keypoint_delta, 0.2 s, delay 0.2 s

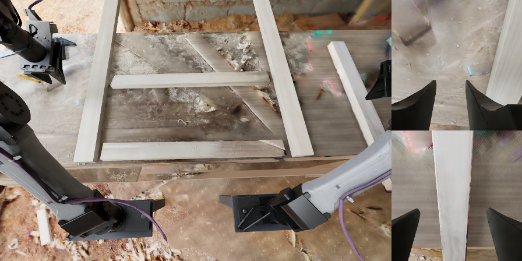R 607 477 292, -2 94 33, 100 -1 8, 86. L -439 484 340, -10 97 20, 99 9 4, 38. Camera 566, 2 94 33, 100 -2 0

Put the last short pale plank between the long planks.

R505519500492500492501503492 L500500500504501500495500500
